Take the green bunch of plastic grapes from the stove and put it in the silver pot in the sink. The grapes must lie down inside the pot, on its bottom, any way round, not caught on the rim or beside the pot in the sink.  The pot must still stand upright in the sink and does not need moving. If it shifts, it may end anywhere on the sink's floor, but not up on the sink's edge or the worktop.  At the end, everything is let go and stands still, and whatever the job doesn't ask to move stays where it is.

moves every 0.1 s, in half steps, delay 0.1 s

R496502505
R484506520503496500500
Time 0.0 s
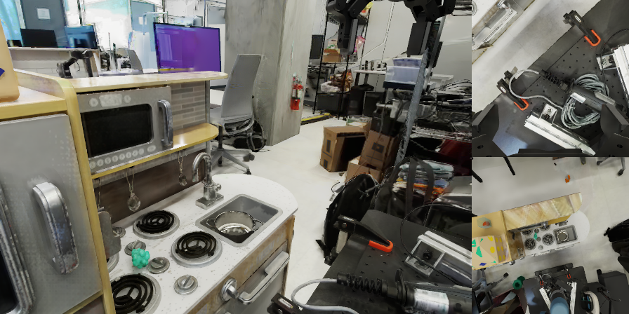C522 R543502344502600500599498516085

R464514546504492501500
R443524569507488501500
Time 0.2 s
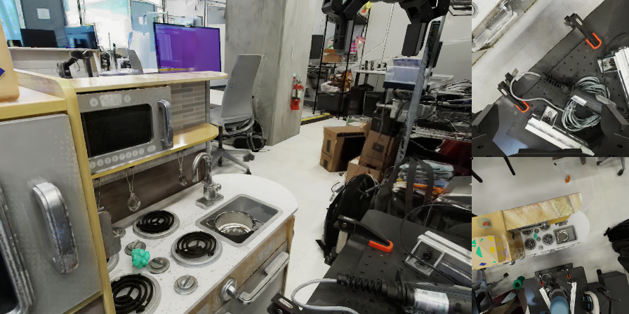C522 R540503347502600502598498518085

R422536586509484502500
R402550598512480501500
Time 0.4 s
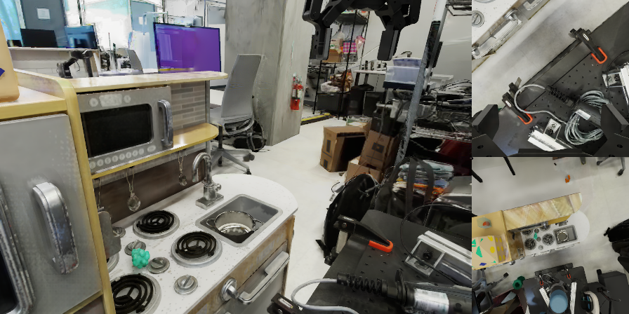C522 R534506355501600505598498522085

R386566606512478501500
R369584608513476503500
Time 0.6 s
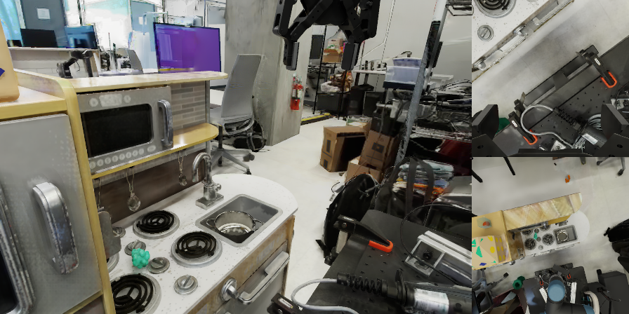C522 R524511364500600509596498528085

R357604604515474504500
R344624594516472502500
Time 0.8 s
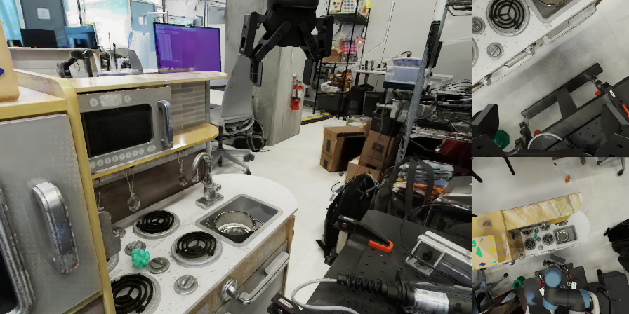C522 R511520374497599513593498536085

R339642582516472502500
R338658563516472502500
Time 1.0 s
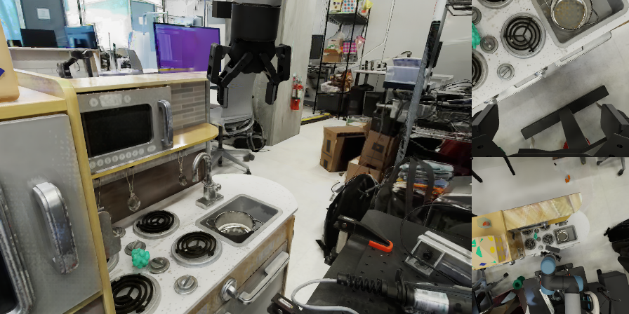C522 R496532382495598518590496544085

R344670543516472505500
R352680523515472504500
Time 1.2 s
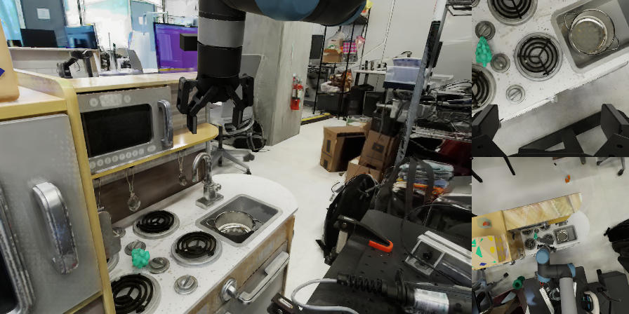C522 R481547387492597523586495551085

R365682503515474504500
R379680489515474504500
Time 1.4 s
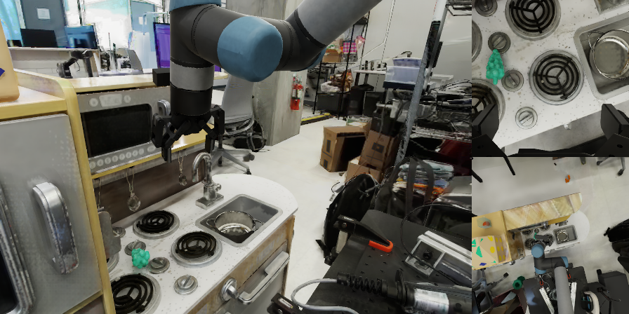C522 R468563389488596526581494558085

R399672474515478504500
R418660466512480504500
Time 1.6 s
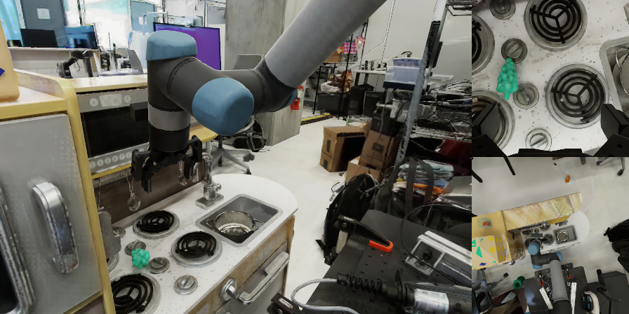C522 R458579387484594530577492564085

R437640463509484502500
R454618464506484502500
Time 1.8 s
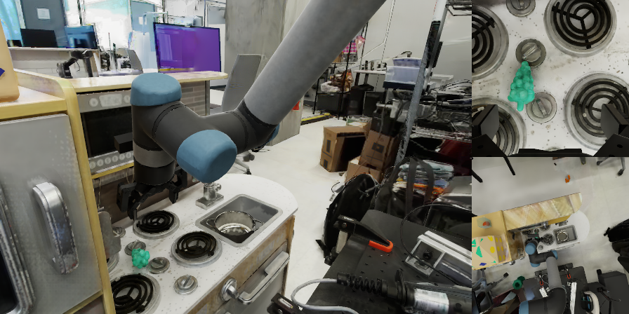C522 R452592384481593532573491567085

R468586470504488501500
R483554479504492501500
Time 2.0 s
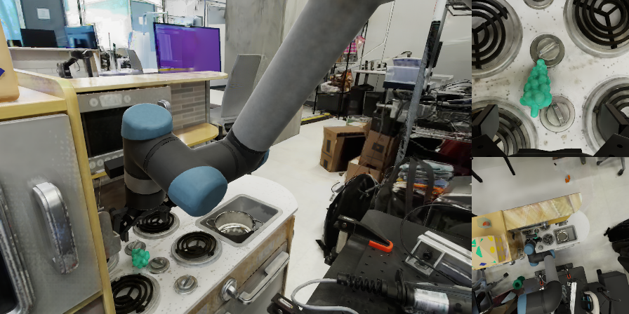C522 R449601381479592533571491570085

R493526489
R501510496
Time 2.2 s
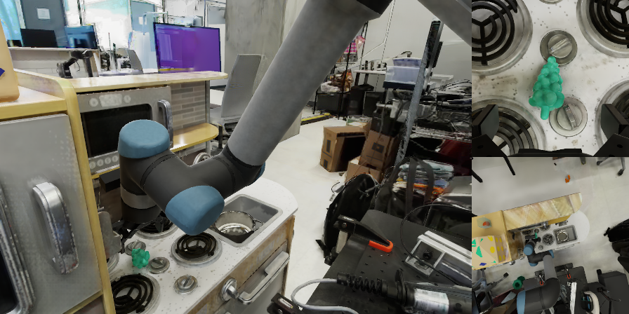C522 R447603380479592534570490571085

R501506496
R501504496
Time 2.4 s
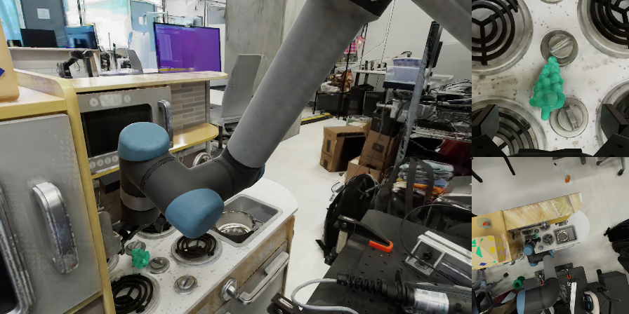C522 R447604380479592534569490571085

R502504497
R502504497
R502502497
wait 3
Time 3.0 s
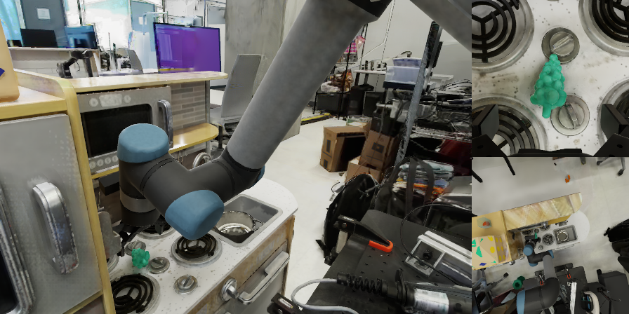C522 R448604379479592534569490571085

hold
R498510503497500498500
R495520506495498493500
R493528509493498492492
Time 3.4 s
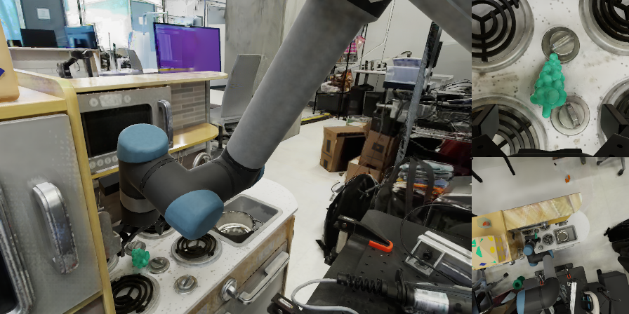C522 R447606380481593532569489572084

R495528509495498493492
R494530511498500496489
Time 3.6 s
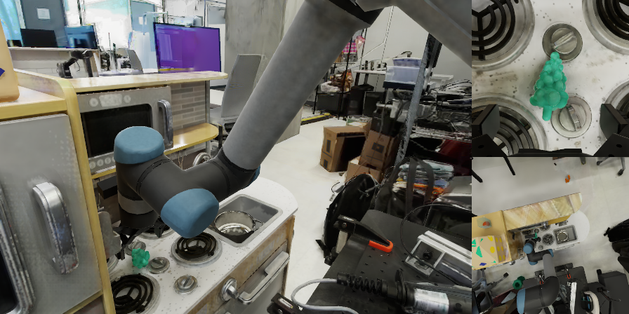C522 R447608381482594531568489572077

R494530511
R494530511498498499500
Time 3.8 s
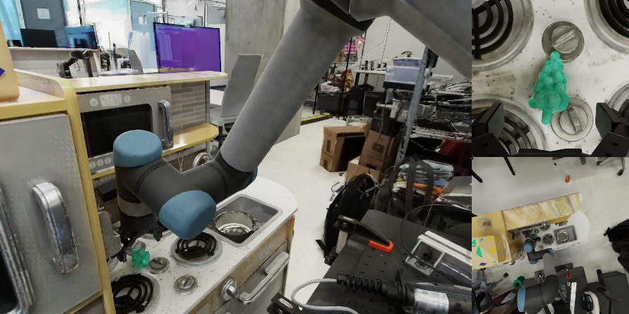C522 R446611381483594531568488572073

R495530509
R494530511
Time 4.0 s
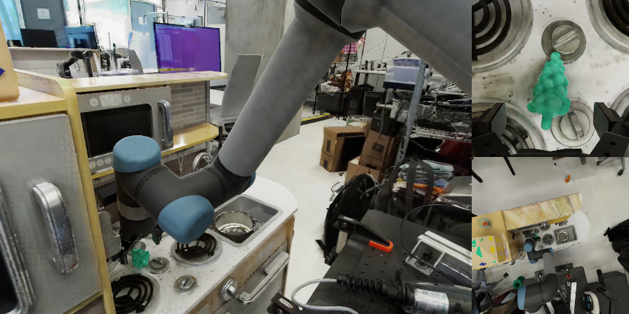C522 R446613382483594530568489573073

R494530511
R494526511500500500493
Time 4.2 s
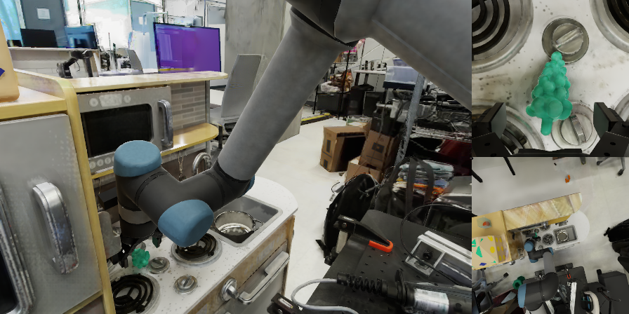C522 R446616383484594530568489573073

R495524509500500500493
R494518508500500500488
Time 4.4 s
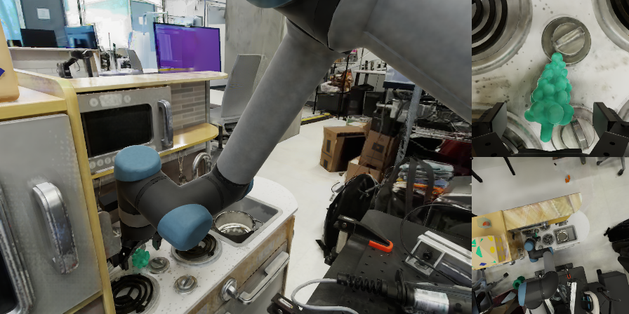C522 R445618383484594530568489573065

R497514508500500500494
R498506506500500500460
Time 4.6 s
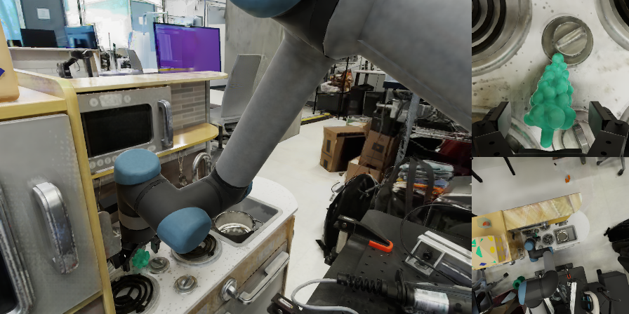C522 R445619384484594530568489573060

R499504504500500500460
R499500502500500500460
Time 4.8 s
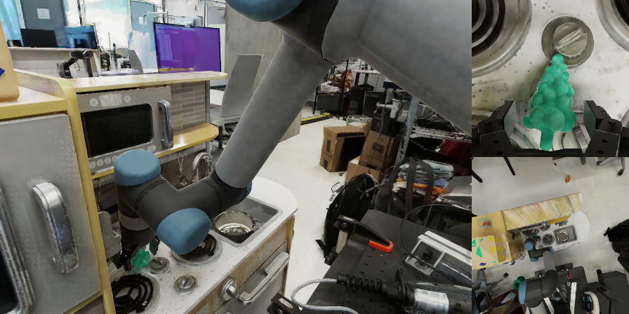C522 R445620384484594530567489573042

R499498502500500500460
R503496500500500500460
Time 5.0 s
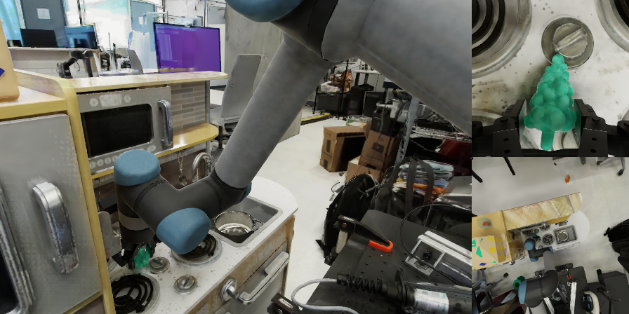C522 R445619384484594530567489573039

R501492498500500500460
R502482497500500500460
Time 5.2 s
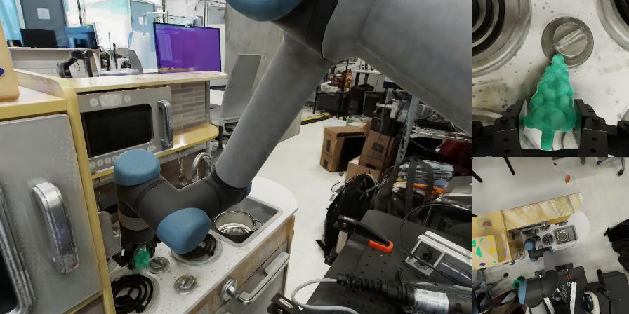C522 R445619384484594530567489573039

R504474495
R508470493
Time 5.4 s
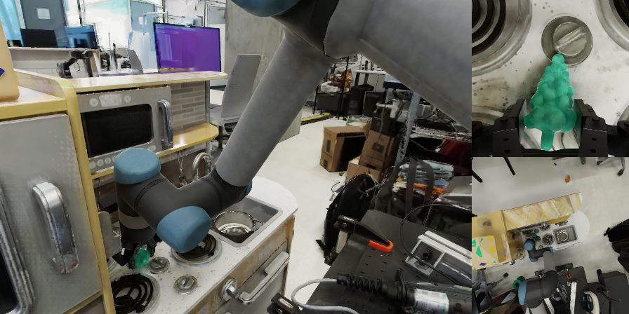C522 R445617383484594529567489573039

R510472490
R511474486
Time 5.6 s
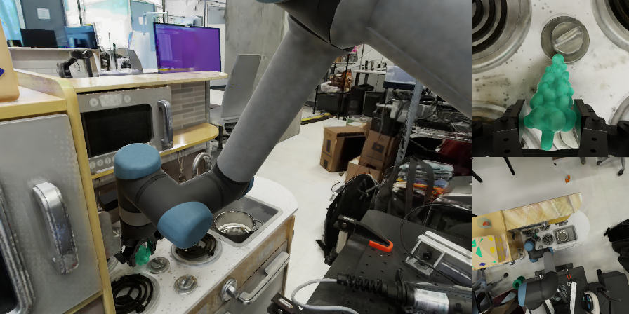C522 R446615382484594529567489573039

R511474486
R511474486
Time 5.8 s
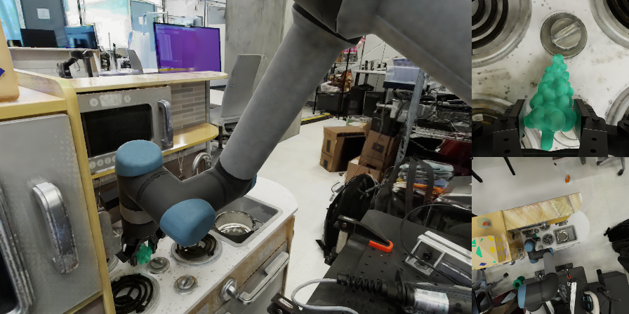C522 R448614381484594529567489573039

R513474487
R512474484
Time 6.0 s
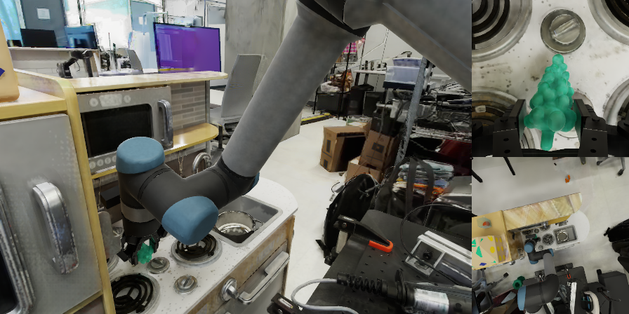C522 R449612380484594529567489573039

R512474484
R512474484
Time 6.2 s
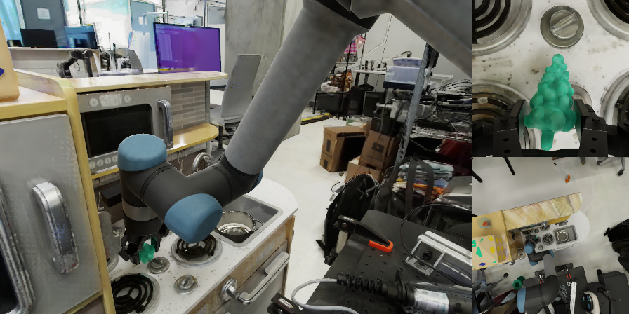C522 R450610378484594529567489573039

R511474486
R506480492
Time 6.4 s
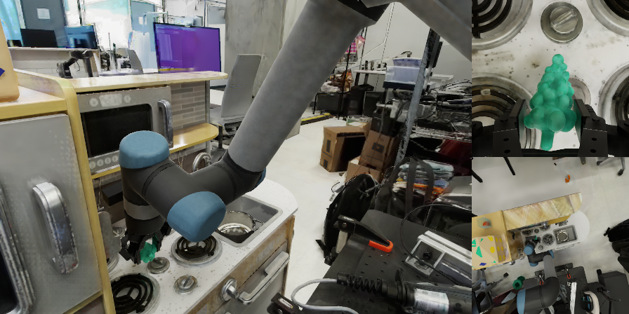C522 R452608377484594529567489573039

R500488497
R497494500
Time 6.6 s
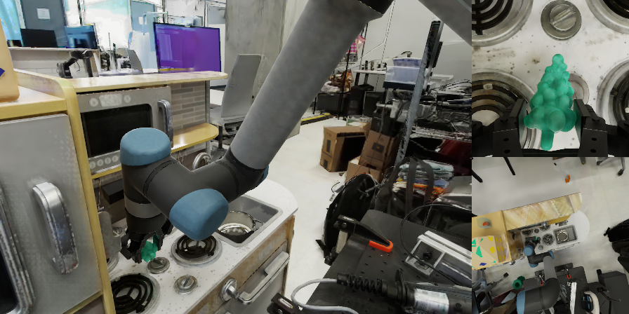C522 R452607376484594529567489573039

R497494500
R498494503
R498494503
R499496502
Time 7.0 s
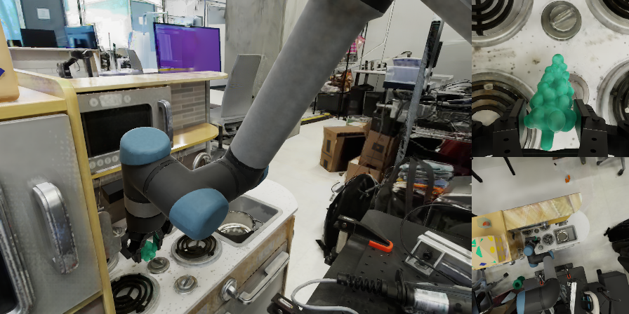C522 R452607376484594529567489573039

hold
hold
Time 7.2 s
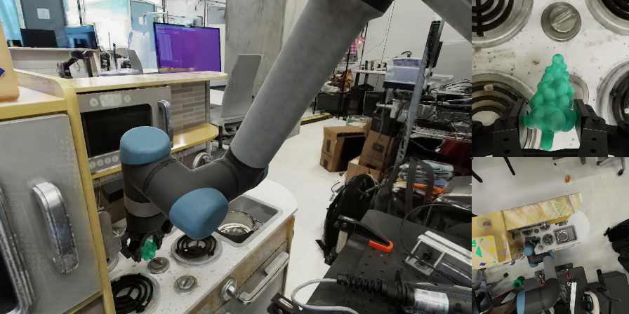C522 R452607376484594530567489573039

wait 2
R509502517
R538506565496500499490
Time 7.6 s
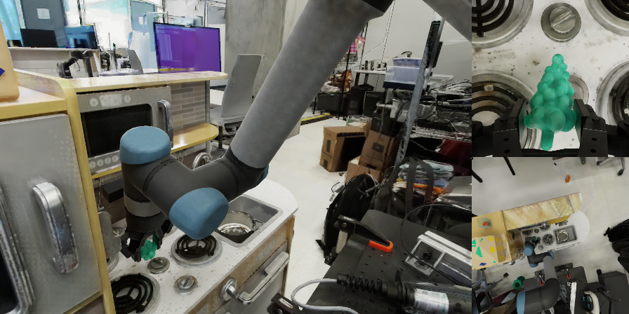C522 R452606377484594530567489573039

R581514627490500500490
R625520677486500499490
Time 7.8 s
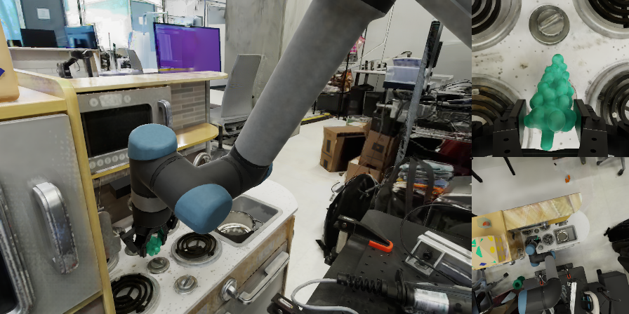C522 R458607387484595528567490573039

R658522701483500502490
R678522697485500503490
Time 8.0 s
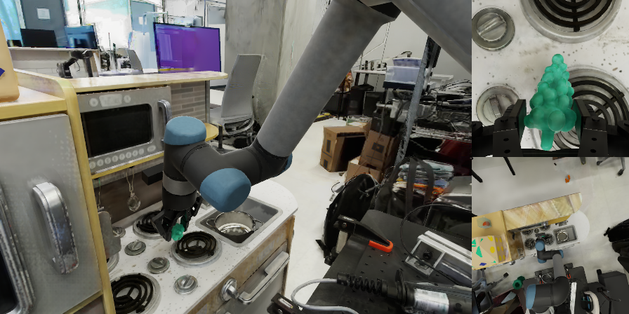C522 R471608405484596523568494573039

R677520673487500507490
R652516633492500507490
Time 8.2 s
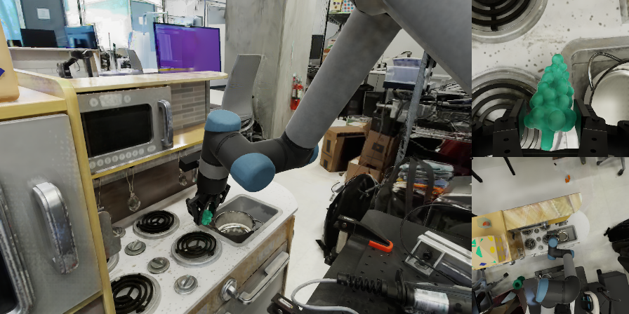C522 R488610422482596519568498574039

R605512583495500506490
R550510534
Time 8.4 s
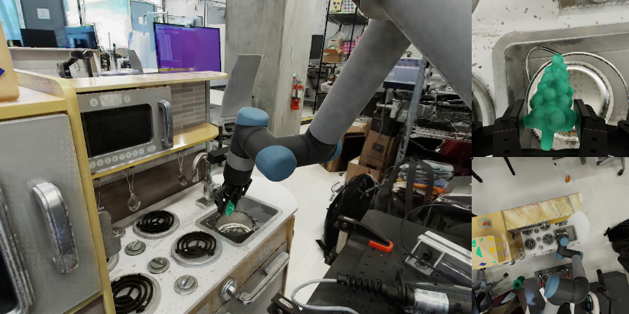C522 R499610432480596518568500573039

R513508506
R500508497
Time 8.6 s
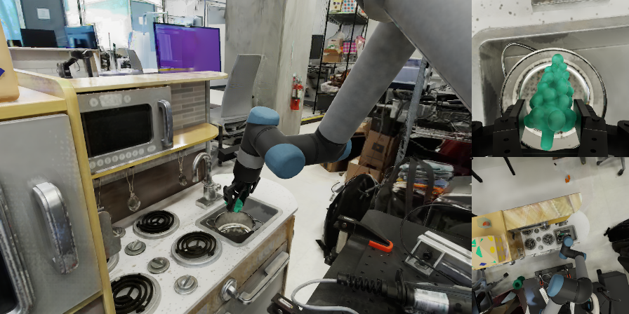C522 R501610433479596518568501573039

R500508497
R500506497
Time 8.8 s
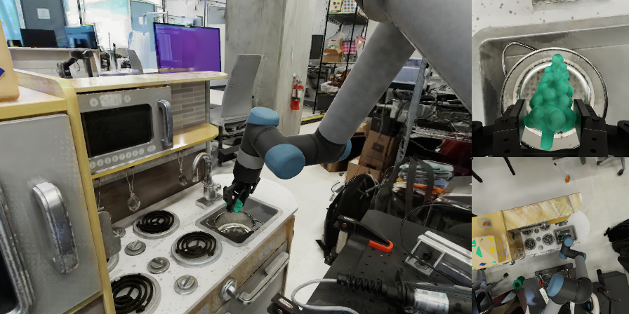C522 R501611432479596517568501573039

hold
hold
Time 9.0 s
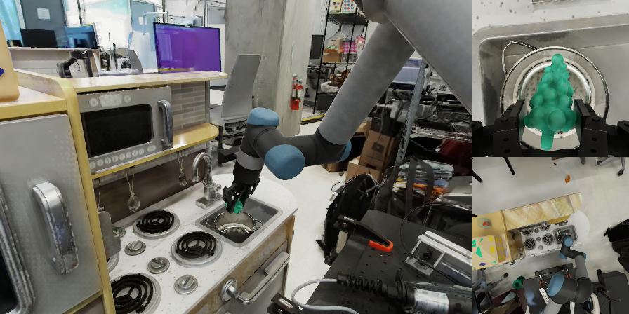C522 R501611432479596517568501573039

hold
R499510504495500493490
R495518509491500488490
R494526511491500488490
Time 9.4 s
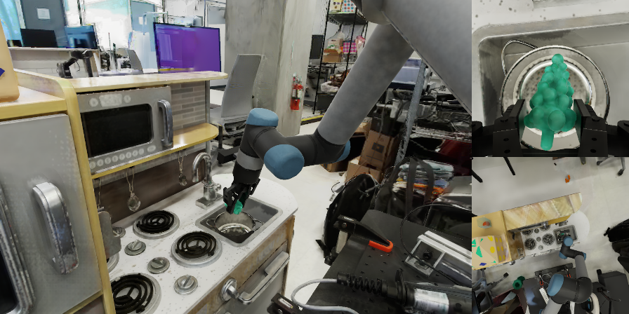C522 R501613433483597515568501574039

R495528509493500492490
R498528506495500493490
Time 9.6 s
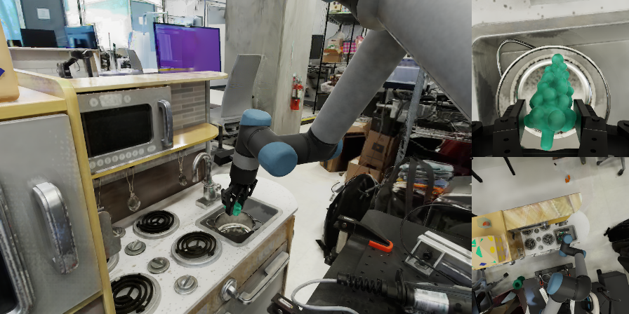C522 R500615434485598512568501574039

R498528506495500493490
R498528503497500495490
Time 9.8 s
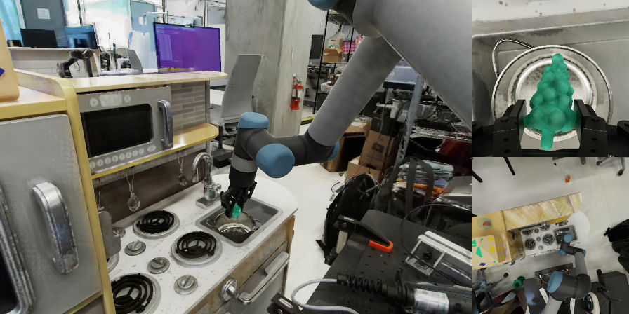C522 R500618434487599511568501574039

R498528503
R499518502500502497490
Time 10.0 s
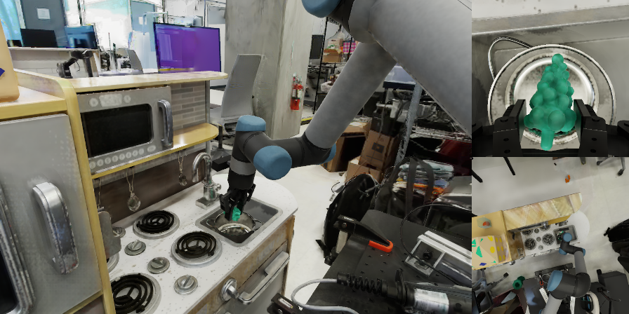C522 R500620434488599510568501574039

R500516503
R500516503500500497490
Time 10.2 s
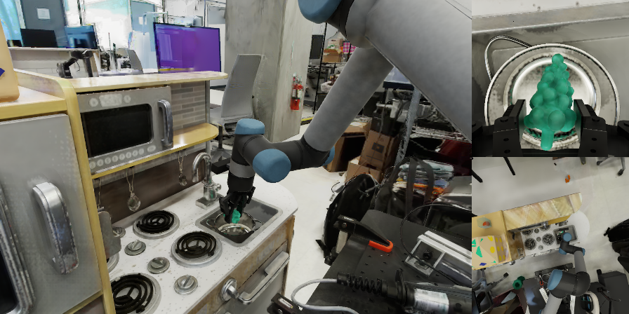C522 R500622434489599510568501573039

R499518502
R499518502
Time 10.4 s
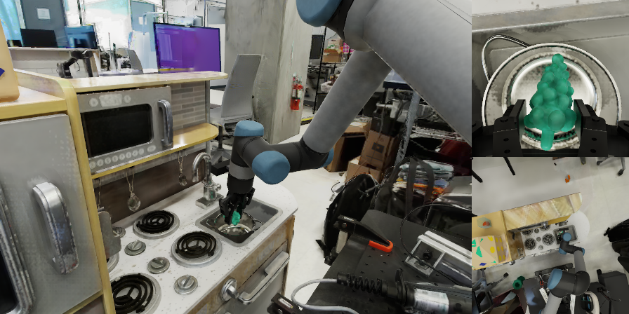C522 R500624434489599509568501574039

R499516502
R500516503500502497490
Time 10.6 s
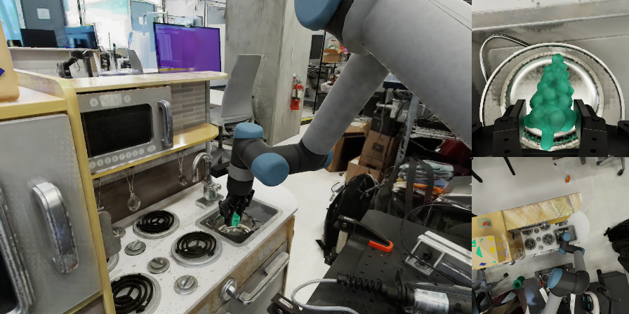C522 R500625434489599509568501574039

R500512503
R500512503
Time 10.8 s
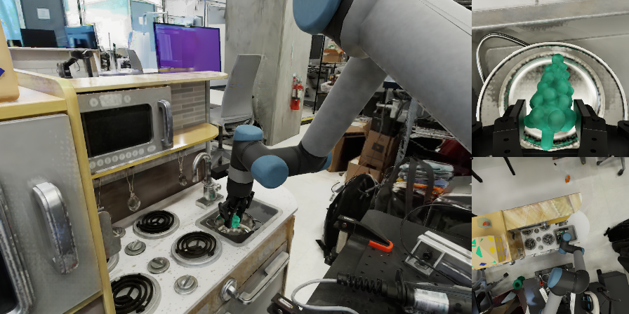C522 R500626435490599509568500573039

R499510502
R499510502
